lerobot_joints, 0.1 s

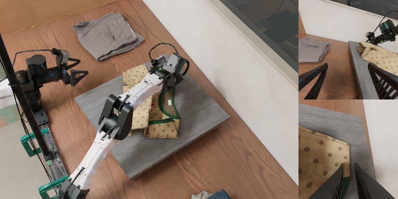R joints 25 149 139 -42 -19 -60, 560 63 105, 40 52 -75, 91 -11 40, 26. L joints -4 0 1 -9 -2 -13, 238 246 166, 99 -1 -14, 2 -98 20, 94. Camera 26 -756 1221, 29 54 -79, 88 -47 0
{"right_j1.pos": 25.3, "right_j2.pos": 149.3, "right_j3.pos": 139.1, "right_j4.pos": -42.1, "right_j5.pos": -18.7, "right_j6.pos": -59.6, "right_grip.pos": 27, "left_j1.pos": -3.9, "left_j2.pos": 0.1, "left_j3.pos": 1.1, "left_j4.pos": -9.2, "left_j5.pos": -2.2, "left_j6.pos": -12.6, "left_grip.pos": 100}

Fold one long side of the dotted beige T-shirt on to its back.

{"right_j1.pos": 25.3, "right_j2.pos": 149.0, "right_j3.pos": 138.8, "right_j4.pos": -42.9, "right_j5.pos": -18.6, "right_j6.pos": -59.7, "right_grip.pos": 27, "left_j1.pos": -3.9, "left_j2.pos": 0.1, "left_j3.pos": 1.1, "left_j4.pos": -9.2, "left_j5.pos": -2.2, "left_j6.pos": -12.6, "left_grip.pos": 100}
